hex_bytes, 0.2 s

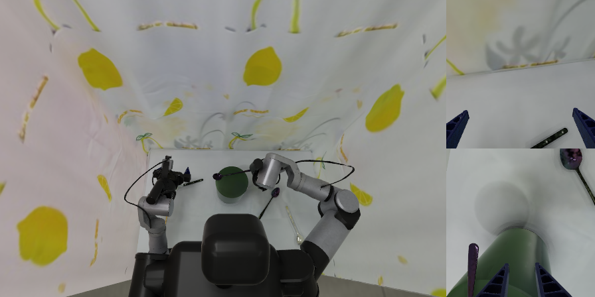R 163 1077 325, 3 98 21, 37 19 -91, 27. L -215 1069 386, 12 58 81, 99 -2 -14, 103. Camera 1299, 1 91 41, 100 -1 0

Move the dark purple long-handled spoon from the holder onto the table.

6AB6B66FE8718088FBBDB800800800800800800000
